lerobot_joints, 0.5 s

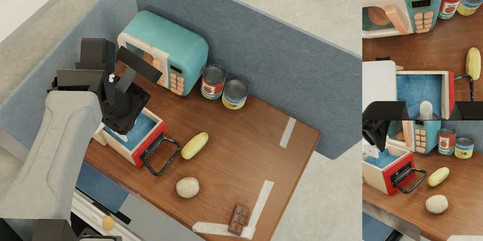R joints 30 80 63 -52 14 34, 254 128 120, 43 -4 -90, -11 -99 -1, 17. Camera 67 -134 747, 38 23 -90, 53 -85 0
{"j1.pos": 30.4, "j2.pos": 80.1, "j3.pos": 63.5, "j4.pos": -51.7, "j5.pos": 14.3, "j6.pos": 34.1, "grip.pos": 22}

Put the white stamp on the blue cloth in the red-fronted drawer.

{"j1.pos": 29.3, "j2.pos": 81.8, "j3.pos": 55.2, "j4.pos": -41.5, "j5.pos": 14.1, "j6.pos": 33.5, "grip.pos": 0}
